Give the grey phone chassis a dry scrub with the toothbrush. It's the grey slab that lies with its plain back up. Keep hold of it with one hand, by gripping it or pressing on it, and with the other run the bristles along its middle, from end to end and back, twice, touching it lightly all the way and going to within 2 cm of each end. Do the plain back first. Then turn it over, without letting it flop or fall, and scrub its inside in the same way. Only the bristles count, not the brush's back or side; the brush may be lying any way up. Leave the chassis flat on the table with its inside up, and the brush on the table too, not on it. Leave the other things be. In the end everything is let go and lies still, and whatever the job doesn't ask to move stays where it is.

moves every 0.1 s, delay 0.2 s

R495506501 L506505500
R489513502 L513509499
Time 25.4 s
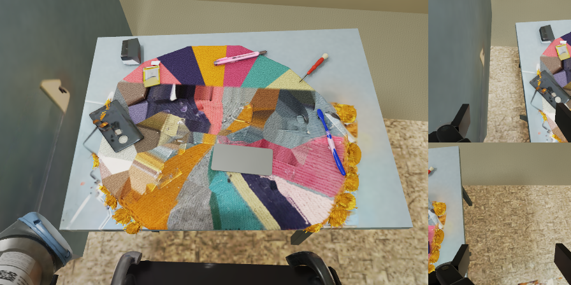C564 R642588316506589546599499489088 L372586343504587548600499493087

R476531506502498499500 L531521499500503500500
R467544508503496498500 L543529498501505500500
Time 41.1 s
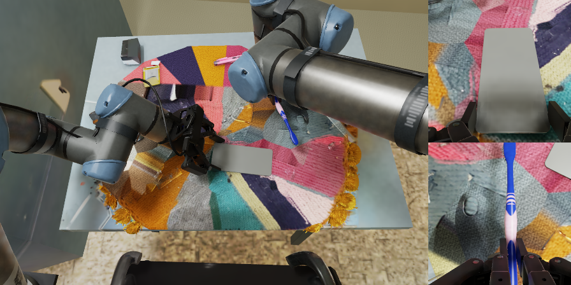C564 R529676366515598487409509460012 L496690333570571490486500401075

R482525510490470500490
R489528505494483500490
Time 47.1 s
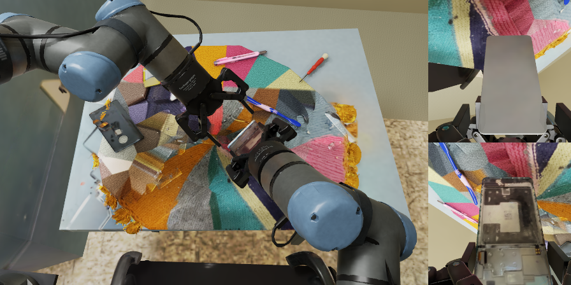C564 R509649325476568569427534440075 L505644327563566460573466559087

R507510498474530532490 L496499533527529485500
R506515503471533533490 L507513535534537480500
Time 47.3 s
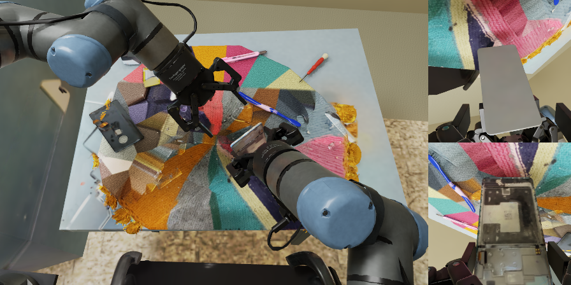C564 R510648323474572564416516447075 L501640331563567460575460552087

R504515504471534532490 L509517533534537480500
R504517505470534530490 L512521532535538479500
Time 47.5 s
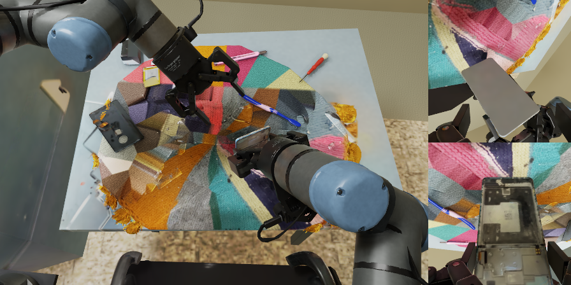C564 R511650323470577557407490464075 L501641337562567460578444528087

R504518506470534529490 L514522531534538480500
R504519507469535528490 L516525530534539480500
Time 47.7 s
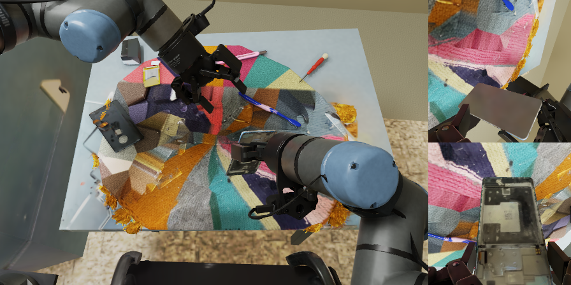C564 R512653323465580549406467488075 L503644343562568460573431497087

R503520507468535527490 L517525529534539480500
R503522507466535525490 L517527529534539479500
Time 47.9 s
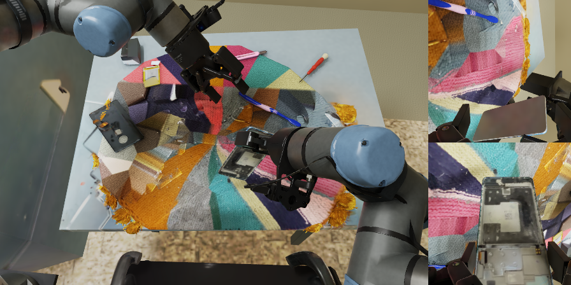C564 R513656324462581544412454509075 L504647347561568460563427472087

R503522508466535524490 L517528529534539479500
R503523508465535523490 L517530529533539480500
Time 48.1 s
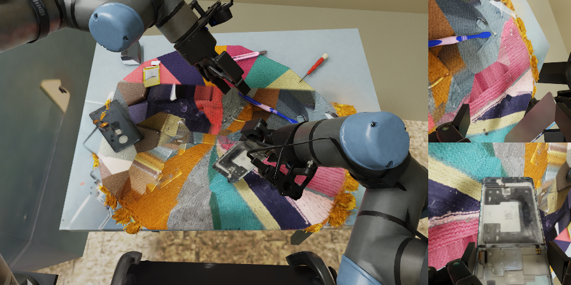C564 R514660326455582535431443544075 L508652354560569460537431438087

R503523508464534522490 L518531528533539480500
R503526508463533521490 L518535527532539480460
